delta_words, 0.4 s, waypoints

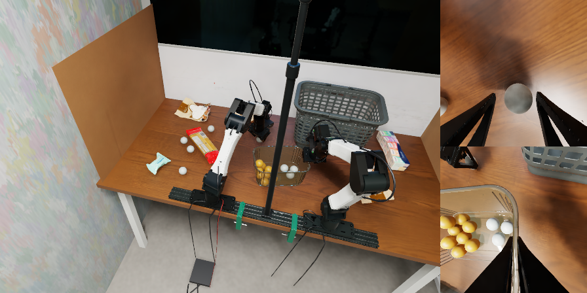R 413 900 899, -13 85 52, 99 13 3, 7. L 228 991 1157, 12 96 24, 70 8 -71, 60. Camera 1022, 0 68 74, 100 0 0

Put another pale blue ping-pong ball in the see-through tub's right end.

R right 1 down 3 near 2 tipnear 1 close 7 L down 4 tipaway 0 close 1
